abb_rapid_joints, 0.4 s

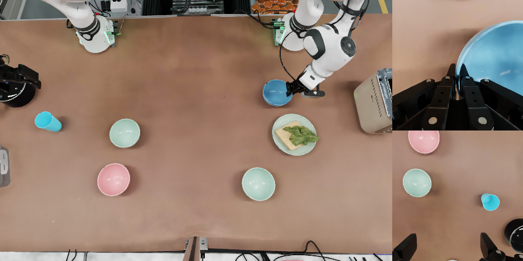R joints 0 -2 4 -95 0 87 -3, 515 -492 441, -10 -1 -99, 12 -99 0, 89. L joints -16 -2 3 -165 -41 161 25, 334 455 46, 0 -21 -98, 1 -98 21, 7. Camera 854 31 1052, -32 -2 -95, -1 100 -2
T_ROB_R: MoveAbsJ [-0.5,-1.9,3.6,-94.6,-0.1,86.5,-2.7], vmax, fine, tool0;
T_ROB_R: g_MoveTo 88.8;
T_ROB_L: MoveAbsJ [-15.7,-2.5,2.8,-165.3,-40.6,161.5,24.7], vmax, fine, tool0;
T_ROB_L: g_MoveTo 7.4;

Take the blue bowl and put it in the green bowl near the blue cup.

T_ROB_R: MoveAbsJ [2.2,-4.6,6.5,-101.8,3.0,92.5,3.7], vmax, fine, tool0;
T_ROB_R: g_MoveTo 80.7;
T_ROB_L: MoveAbsJ [-12.4,-17.1,1.2,-165.6,-24.1,149.1,7.8], vmax, fine, tool0;
T_ROB_L: g_MoveTo 0.4;
